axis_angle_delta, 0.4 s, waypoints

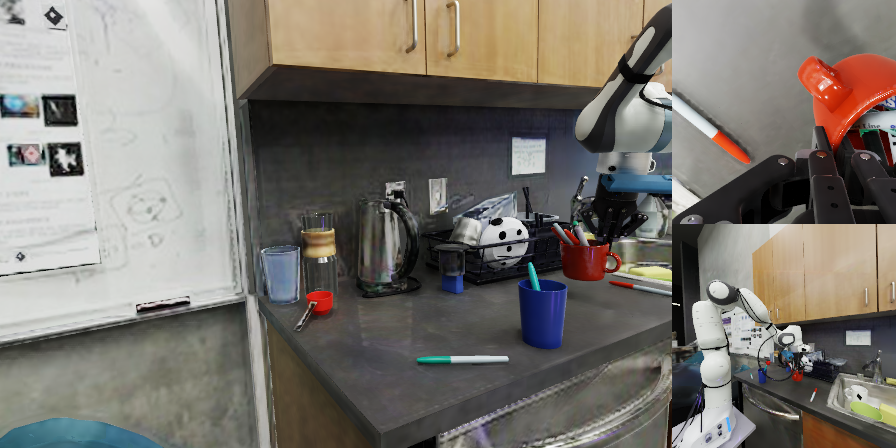R 429 -234 116, 16 1 -99, 59 80 11, 8. Camera -104 641 313, 91 -39 -13, -40 -92 -6

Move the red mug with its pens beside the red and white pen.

position: -1.4 -4.7 -2.5; rotation: -0.45 -0.88 -0.15 0.8; gripper: 0.0
